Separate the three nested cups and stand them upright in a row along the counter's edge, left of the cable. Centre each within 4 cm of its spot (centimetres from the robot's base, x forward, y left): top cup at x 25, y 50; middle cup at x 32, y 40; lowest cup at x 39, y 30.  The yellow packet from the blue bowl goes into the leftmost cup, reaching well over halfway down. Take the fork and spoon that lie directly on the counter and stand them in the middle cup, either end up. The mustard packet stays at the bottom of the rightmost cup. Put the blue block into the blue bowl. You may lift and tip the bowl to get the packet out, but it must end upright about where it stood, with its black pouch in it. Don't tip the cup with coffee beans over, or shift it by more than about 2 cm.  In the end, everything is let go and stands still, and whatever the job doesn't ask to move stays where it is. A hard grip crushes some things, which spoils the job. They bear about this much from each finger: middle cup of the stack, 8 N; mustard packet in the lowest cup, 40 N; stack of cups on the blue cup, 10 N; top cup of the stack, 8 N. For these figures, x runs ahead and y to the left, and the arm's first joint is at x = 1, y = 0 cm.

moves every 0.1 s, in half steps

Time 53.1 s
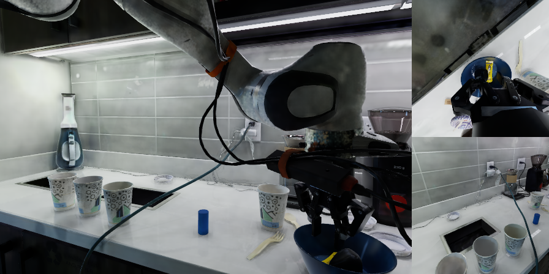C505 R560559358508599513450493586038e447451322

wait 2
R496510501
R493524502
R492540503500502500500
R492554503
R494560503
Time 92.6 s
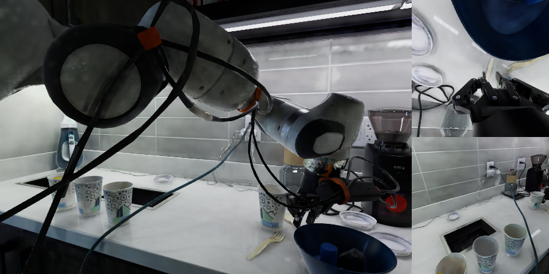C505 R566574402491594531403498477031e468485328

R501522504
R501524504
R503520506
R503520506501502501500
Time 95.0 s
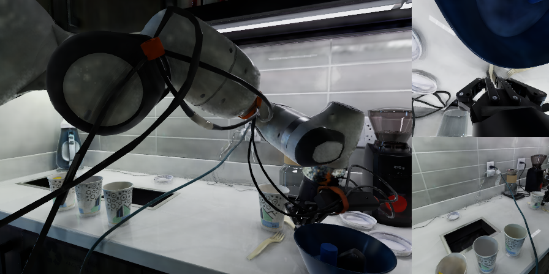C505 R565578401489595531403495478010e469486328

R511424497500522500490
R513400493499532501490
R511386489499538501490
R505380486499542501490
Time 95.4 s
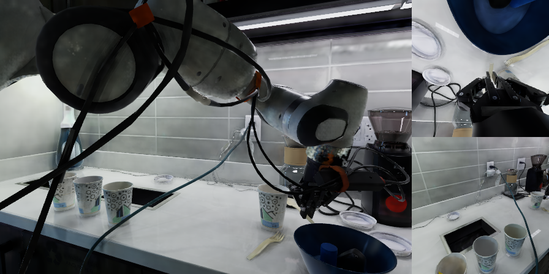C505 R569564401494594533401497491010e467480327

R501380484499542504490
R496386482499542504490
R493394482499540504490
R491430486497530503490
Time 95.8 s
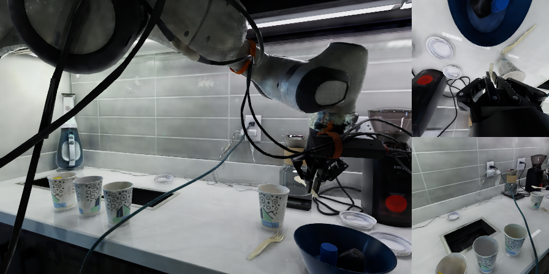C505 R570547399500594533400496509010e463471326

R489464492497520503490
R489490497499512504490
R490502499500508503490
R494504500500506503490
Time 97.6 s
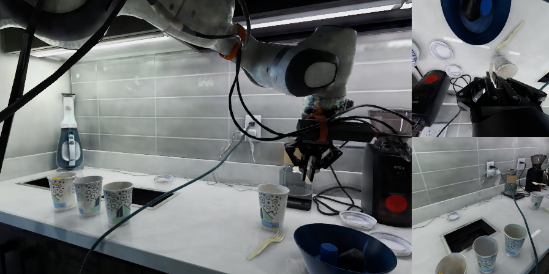C505 R565539400501595532402496517010e457463325

R388416514489522520490
R369416512483528529490
R364428508481532534490
R371440503478536534490
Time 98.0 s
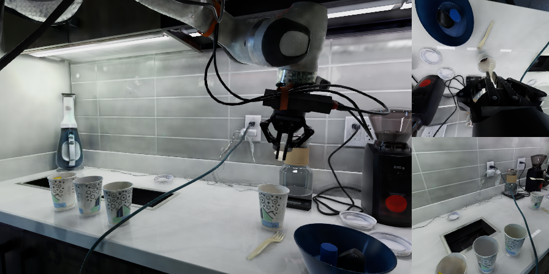C505 R548526404494596527406485532010e449454326

R381456499478536534490
R387468499478538534490
R392474499478538534490
R395478501478538534490
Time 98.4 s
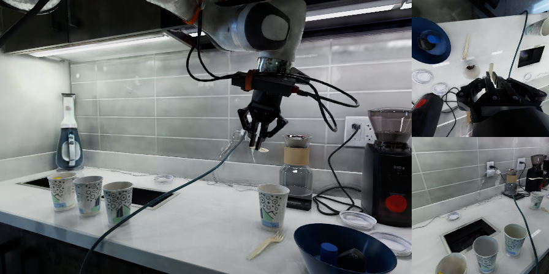C505 R532521406482596519418475551010e444450327

R400478503479538536490
R401478504479538536490
R404478504479538536490
R404478504478538534490
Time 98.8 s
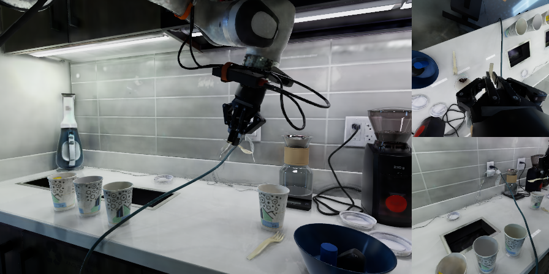C505 R517518408469594515435468569010e441448328

R405478506478538534490
R405478506478538534490
R404478504478538534490
R404480504478538534490
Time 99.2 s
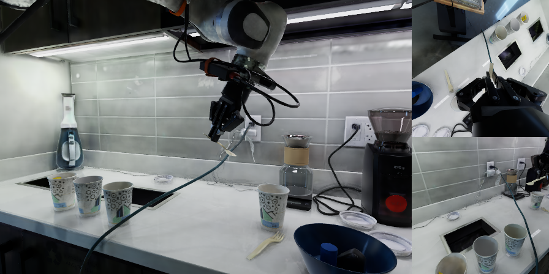C505 R504516411457589514456466583010e439447329

R402480503478536534490
R402482503479536536490
R400482503479536536490
R400482503478538534490
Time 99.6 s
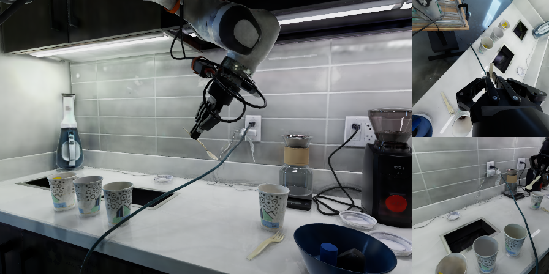C505 R490514413445582515479469593010e436445328

R397484503478538534490
R391484503478538534490
R387484502478536534490
R384484504478536534490
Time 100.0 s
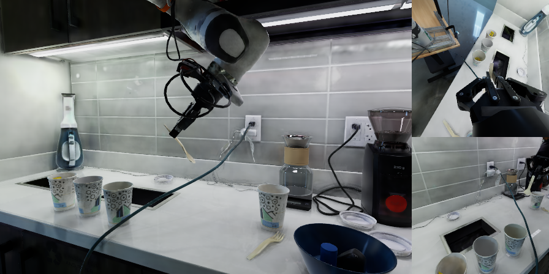C505 R475513416435573519503477597010e431441326

R380486506478536534490
R377488509479538533490
R369494512479538530490
R363496515479538527490
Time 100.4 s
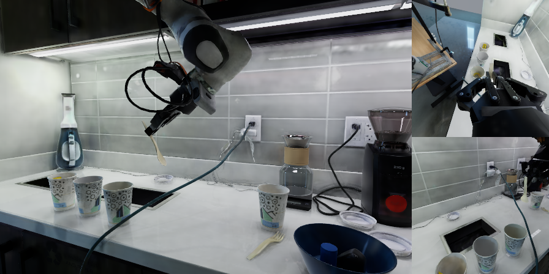C505 R457512418426563525524490596010e424437323

R366496515482532521490
R373496513486526517490
R393494510492516509490
R411494508496510504490
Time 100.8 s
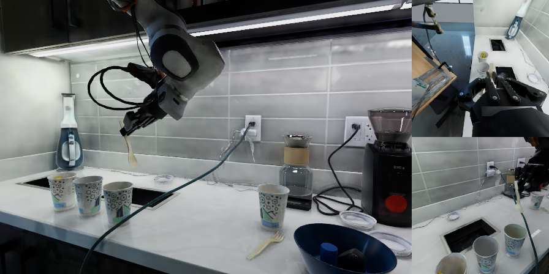C505 R439513421424557530536499593010e414433319

R444492506
R469492503
R487490504
R496490507
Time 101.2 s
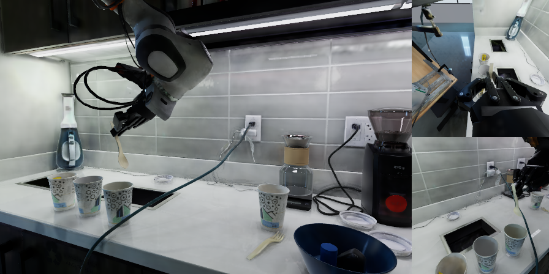C505 R434513420424557531537499593010e409431317

R497490509
R497490509
R499490507
R500492506
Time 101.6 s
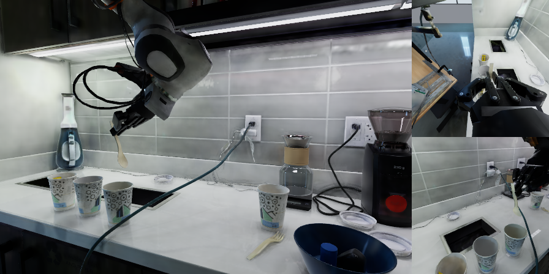C505 R433512421424557531538499593010e409431317

R501494504
R503496503
R503496503
R503498503
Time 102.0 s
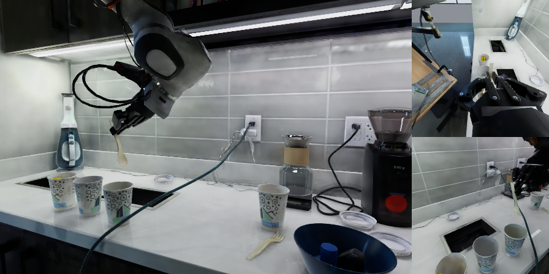C505 R433512421424557531538499593010e409431317

R503498503
hold
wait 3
R482502507
R462504516
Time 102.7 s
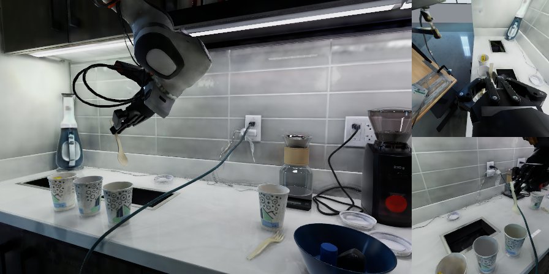C505 R433511422424557531538499593010e409431317

R435506526
R416510532
R399514535
R390514533
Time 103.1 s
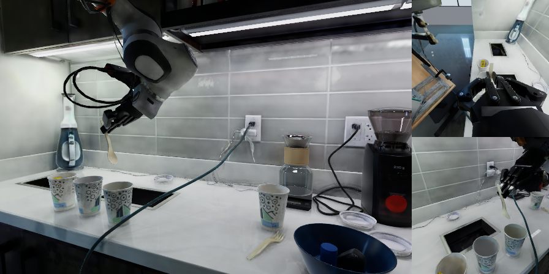C505 R421511429423556530536500593010e407431318

R389516528499502496490
R390516524
R397530523
R403542520
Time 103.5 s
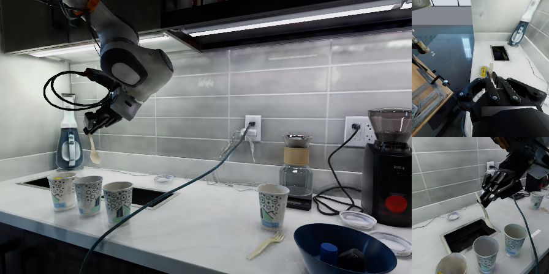C505 R405513435423556530536500593010e402431318

R436572508
R466594498
R491606489
R504608490
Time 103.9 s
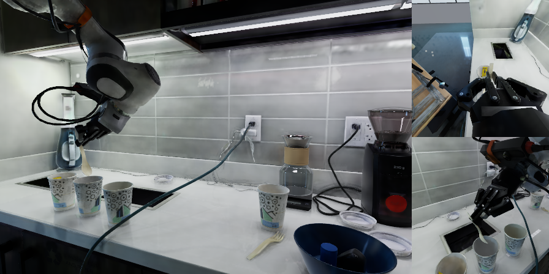C505 R399525436424558530538501592010e402431320

R506600491
R504590493
R501578493
R500568494
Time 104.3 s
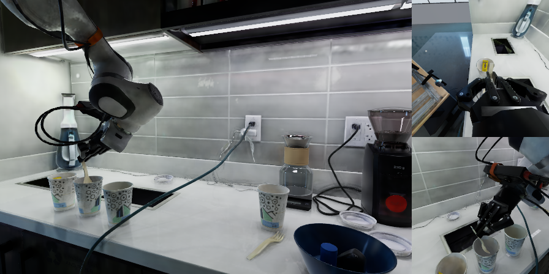C505 R400536436424557530539502592010e408433324

R498560493504496499490
R497554494503496497490
R497548494503496497490
R497546494504496496490
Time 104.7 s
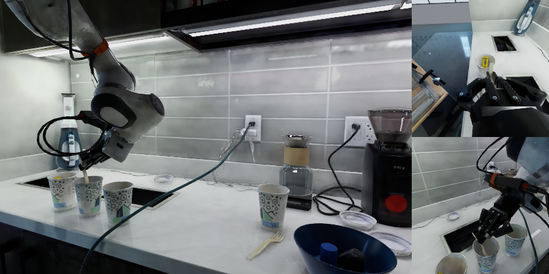C505 R401543436424557530538503592010e411434327

R497540494504496496490
R496538493504496496490
R496534493504496496490
R497532492504496496490
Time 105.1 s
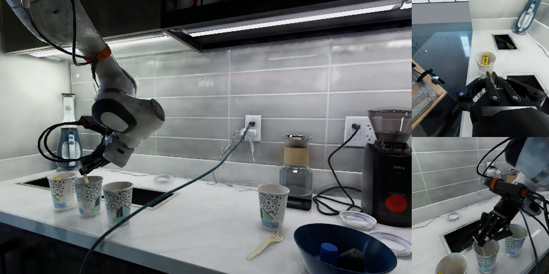C505 R401546436424557530538502592010e412435329

R497526492504496496490
R496522493504498496490
R496518493504498496514
R496516493504498496514
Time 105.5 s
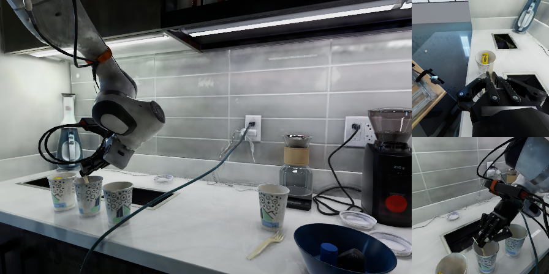C505 R401547436424557530538502592014e413435329

R494516492504496496514
R494516492504496496506
R496514490
R498510493
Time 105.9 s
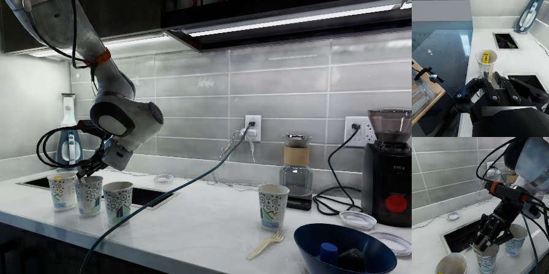C505 R400549435424558530537500593024e413435330

R501504496
R503500497
hold
hold
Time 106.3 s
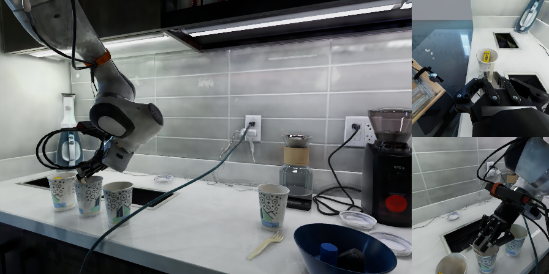C505 R400549435424558530537500593024e413435329

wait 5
R510472496
R520448491
R534414485500498497500
R544388478501494493500
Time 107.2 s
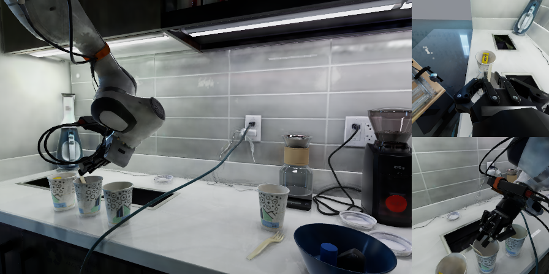C505 R403544435425558531537497593024e410434327

R577392458500486480500
R608406441500482469500
R628440429501478462510
R633470426501476459510
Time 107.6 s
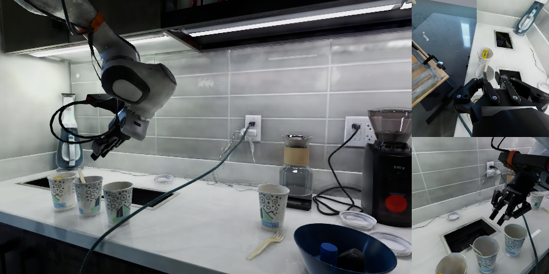C505 R419531428433569528528489595031e405431319

R626494428502472458507
R621508430502470458500
R614512435502468458500
R614512440504468456500
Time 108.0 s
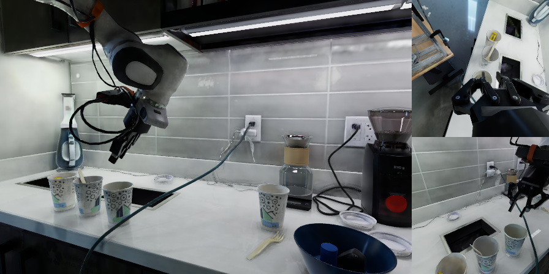C505 R436532418446582522512482598034e404430316

R614512446506470453500
R612512448508470452500
R611512446506470450500
R608514441506470450500
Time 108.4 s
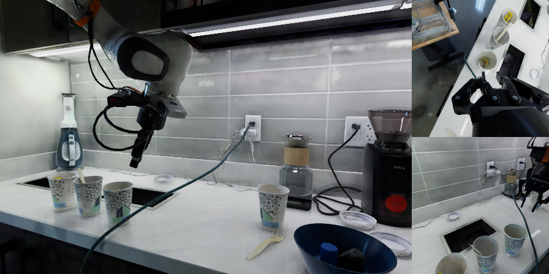C505 R453534411464591519493477597034e403430314

R605516438506470450500
R604518436506472450500
R604518436506472450500
R604520436505470449500
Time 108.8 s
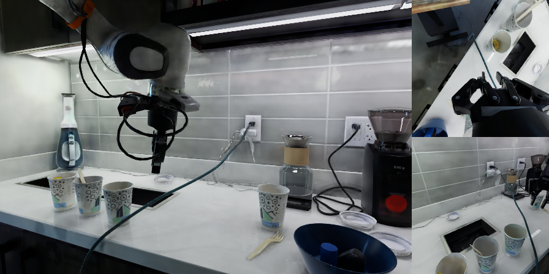C505 R469536404484597521474476594034e400429311

R605520435505470449500
R607520433504470450500
R608522432504470450500
R611522432504470450500
